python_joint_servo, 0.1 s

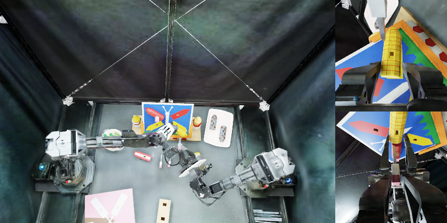R joints 19 8 34 -88 83 -95, 90 -66 216, 91 41 -11, -35 58 -74, 12. L joints 13 9 13 43 27 38, 194 -37 178, 45 -60 -66, -34 57 -75, 32. Camera -217 18 1244, 43 -2 -90, 2 -100 3
right.servo_j([0.330, 0.147, 0.592, -1.544, 1.443, -1.654])
right.gripper.move(0.012)
left.servo_j([0.226, 0.159, 0.219, 0.746, 0.469, 0.659])
left.gripper.move(0.032)

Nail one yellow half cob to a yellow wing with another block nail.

right.servo_j([0.320, 0.141, 0.609, -1.556, 1.433, -1.658])
right.gripper.move(0.000)
left.servo_j([0.232, 0.166, 0.235, 0.732, 0.453, 0.665])
left.gripper.move(0.000)
